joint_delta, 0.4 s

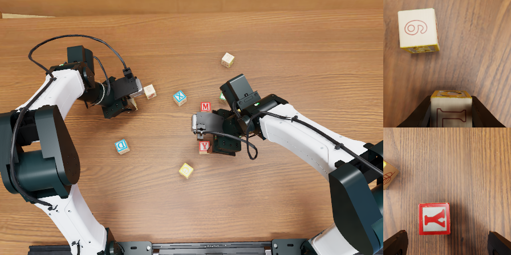R joints 29 104 64 -35 -25 -55, 294 -9 55, 1 49 -87, 100 -4 -1, 63. L joints 8 121 83 -45 29 78, 414 225 30, 16 -48 -86, -95 -32 0, 28. Camera 68 36 788, 33 1 -94, -2 -100 -2

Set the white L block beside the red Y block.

R429610774338581557492 L372329354526489466490
